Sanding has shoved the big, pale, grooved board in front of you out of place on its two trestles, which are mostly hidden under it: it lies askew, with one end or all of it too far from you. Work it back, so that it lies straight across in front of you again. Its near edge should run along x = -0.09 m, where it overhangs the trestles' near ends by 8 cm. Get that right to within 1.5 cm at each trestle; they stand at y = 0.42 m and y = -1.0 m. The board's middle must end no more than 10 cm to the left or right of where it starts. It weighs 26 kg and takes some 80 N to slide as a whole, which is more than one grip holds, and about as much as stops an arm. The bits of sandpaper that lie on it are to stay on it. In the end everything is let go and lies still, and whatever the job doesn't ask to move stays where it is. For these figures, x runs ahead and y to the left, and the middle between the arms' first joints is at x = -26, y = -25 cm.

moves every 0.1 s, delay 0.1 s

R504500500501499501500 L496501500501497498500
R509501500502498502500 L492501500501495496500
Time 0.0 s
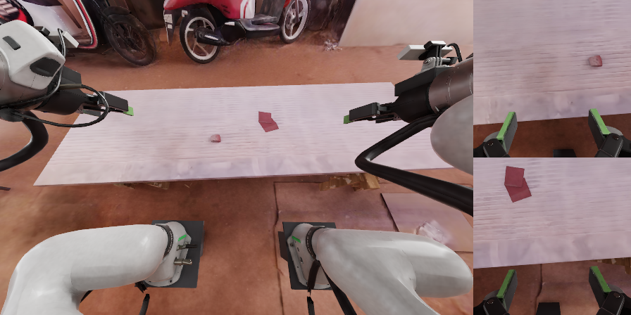C563 R594578321498588548600501502091e581536171 L413574324501586551600498503091e432535174

R522502500504494504500 L481503499503488490500
R533504500506491506500 L470504499505481485500
R550506500508487510500 L456508498508472476500
R561508499510485513500 L446510497509465470500
R572510499510483516500 L437514494510460464500
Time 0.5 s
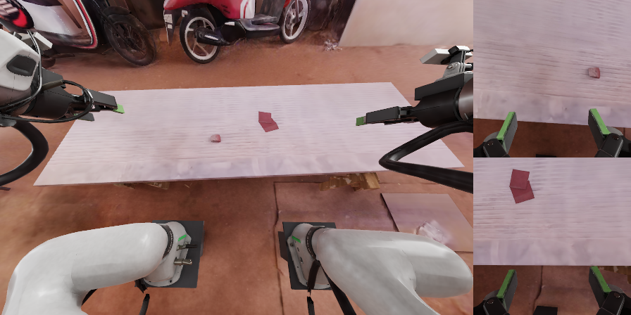C563 R610581320481582553598513515091e589537172 L400577324506581558591472530091e435535174

R578510501510482518500 L431516492510456460500
R582510503508483520500 L429519491509455456500
R584511503504483521500 L428521491509455454500
R584512504502486521500 L428524490508456452500
R585511504501488521500 L428526490507457451500
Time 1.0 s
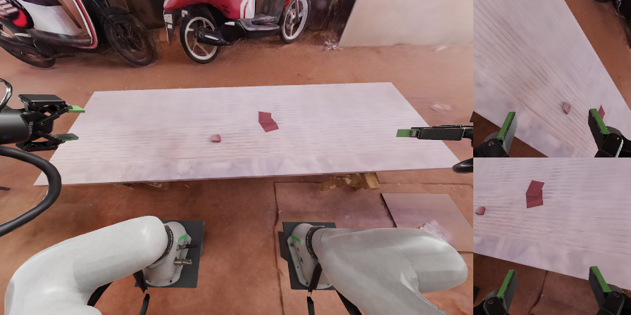C563 R641589317450567556587536535091e611540178 L373584319512567574532427561091e436531178

R585511504500491521500 L429529488506459450500
R584511502499494522500 L428528486506460449500
R584512500499498522500 L428529485506462448500
R584513498499502522500 L429530486506463447500
R583514497500506523500 L431532487507466446500
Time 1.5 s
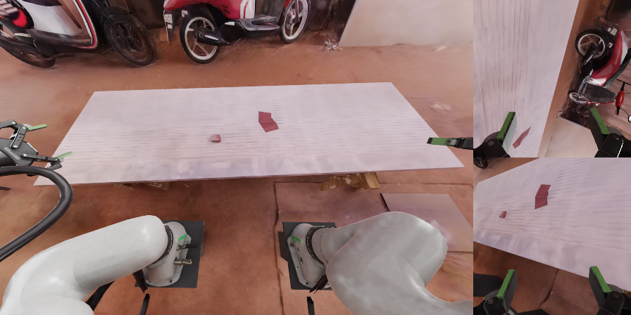C563 R674600315433553553573559534091e635545193 L348597312510549586450428547091e425525185

R582515496501510524500 L433534486507467445500
R580519497502516526500 L435536485507470444500e445484537
R580522497502520528500 L436536483508471444500e444487538
R579527497503525530500 L437538482509473443500
R579529497505528530500 L438540481509474443500
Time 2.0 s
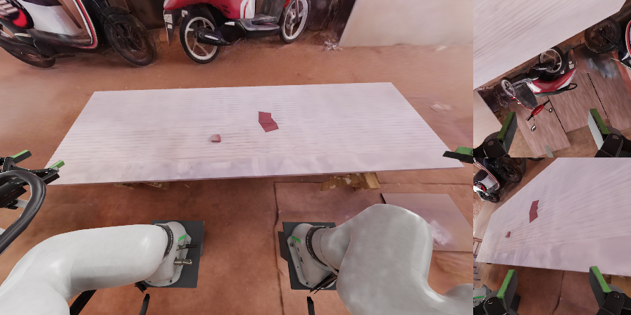C563 R701611312435540565563575517091e648558201 L327611304505534594404476513091e408523191

R579533498506533529500 L440542481511476443500
R580535499506537528500 L442541481513477442500
R579538499508541527500 L444542481516478441500
R577539498509544526500 L446544483519478441500
R573542496511545525500 L448548485522478442500
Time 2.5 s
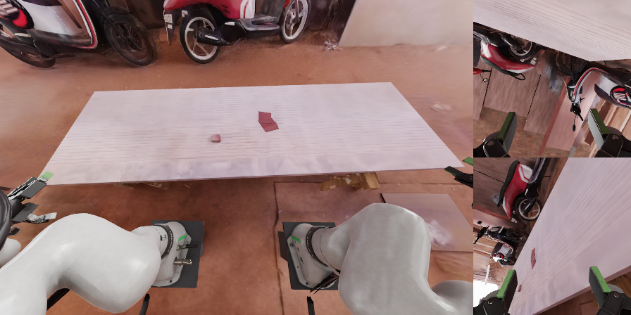C563 R732630310465520592540591495091e652577198 L307630293495525597414548483091e388532194

R568544495512545524500 L448552486524479443500
R561548497513542522500 L450556489524482448500e454589465
R558550499513540520500 L450559490523484452500e458590472
R554550504514535516500e502553510 L452560494521486459500
R553549508514532512500e505554522 L455560498519489465500
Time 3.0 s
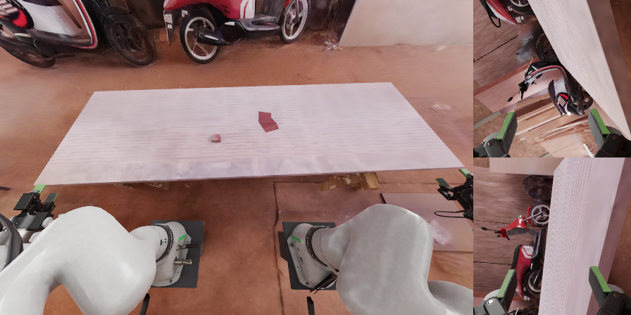C563 R756653307515509598510599490091e652595196 L291652286483510598468593484091e373554186

R550546513512526508500 L461556505516492472500
R549546516509523506500 L465552510514493477500
R545539520508518504500 L471544516511495483500
R541535521506514502500 L475537519509496488500
R534527520504510501500 L480527519507498493500
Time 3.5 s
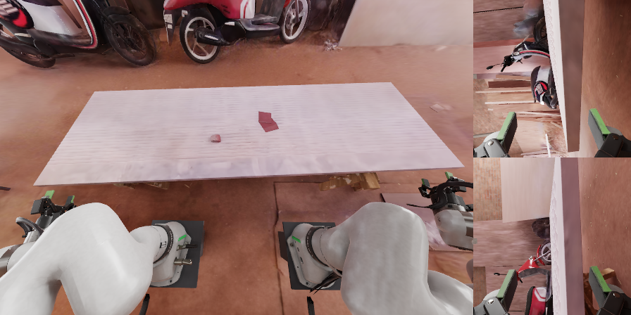C563 R770673314540503592499600498091e655609209 L281673289476503597497600496091e363577187

R528521518503506499500 L483520518505498496500
R522511514503503498500 L487513514504498497500e494527506
R517505509503503498500 L490508511503499498500e496521503
R513500504502503498500 L492505506503499498500
R509497500503502498500e502500512 L493502504503499499500
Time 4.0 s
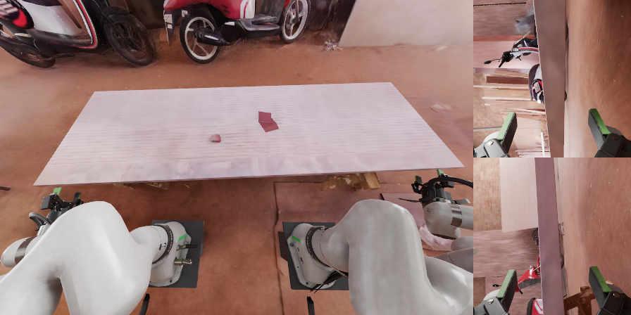C563 R775679319542503591498600498091e657612221 L278677293476502597499600498091e360584190

R507496499503502498500 L494501504
R505496499503501498500 L495500504
R505494500 L496499505
R505492502 L496499505
R505493502 L496499505
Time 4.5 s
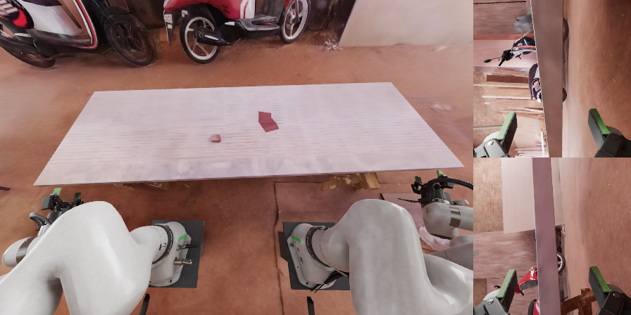C563 R776680318543502590498600499091e657612222 L278678292475502597499600498091e360585190

R504493503 L496499505
R504493503 L497499505
R504493502 L497499505
R504493502 L497500504
R504493502 L497501502
R504493502 L497500502
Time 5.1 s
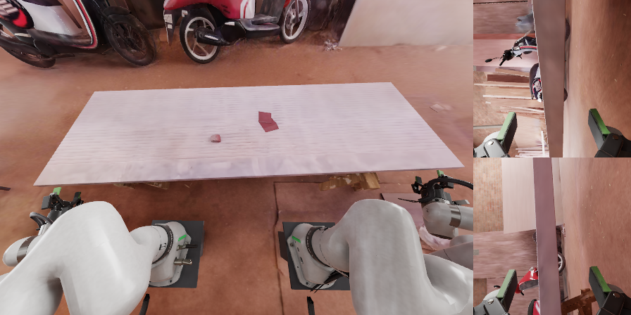C563 R776679318543501590498600499091e658612223 L278678293475501597499600499091e360586190

R504493502 L498500502
R503495502 L498500502
R502497501 L498500502
L498500502
L499500502
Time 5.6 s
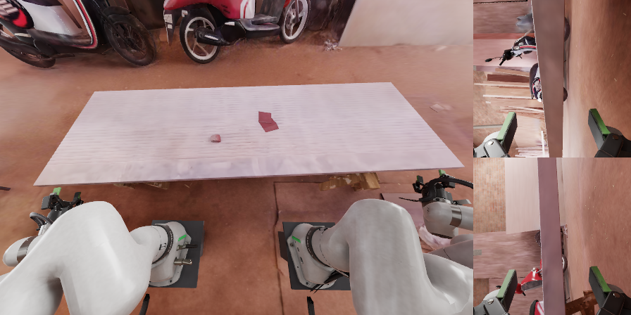C563 R777678318543500590499600501091e658612223 L278678293475501597499600499091e360586190

L499500503
L499500502
L498499501
L498499501
hold
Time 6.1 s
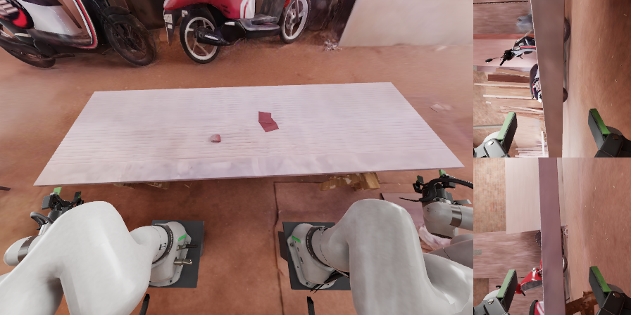C563 R777678318543500590499600501091e658612223 L277677294476500597500600499091e360587190

hold
hold
hold
hold
hold
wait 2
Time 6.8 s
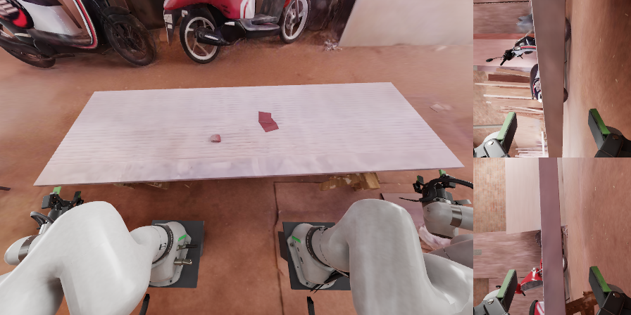C563 R777678318543500590499600501091e658612223 L277678294475500597500600500091e360587190

hold
hold
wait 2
R499500508500500500491 L501500509499500500491
R498500515500501500491 L501501517499500500491
R498500522500501500480 L500501526499500500480
